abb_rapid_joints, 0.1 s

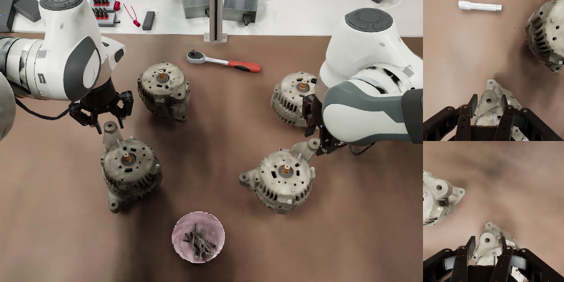R joints 15 12 17 -123 -5 135 100, 475 -227 163, 0 1 -100, -91 -41 0, 48. L joints 97 -31 -121 -116 -33 127 -24, 518 251 154, 0 0 -100, 30 -95 0, 48. Camera 0 0 911, 53 1 -84, 2 -100 0
T_ROB_R: MoveAbsJ [15.1,12.5,17.4,-123.3,-4.7,134.8,100.3], vmax, fine, tool0;
T_ROB_R: g_MoveTo 48.2;
T_ROB_L: MoveAbsJ [96.6,-30.7,-121.2,-115.7,-33.4,127.3,-23.9], vmax, fine, tool0;
T_ROB_L: g_MoveTo 47.8;

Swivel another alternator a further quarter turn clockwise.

T_ROB_R: MoveAbsJ [15.1,10.5,18.2,-123.8,-3.9,133.2,97.2], vmax, fine, tool0;
T_ROB_R: g_MoveTo 48.5;
T_ROB_L: MoveAbsJ [96.8,-30.8,-121.3,-115.5,-33.4,127.3,-23.5], vmax, fine, tool0;
T_ROB_L: g_MoveTo 6.5;
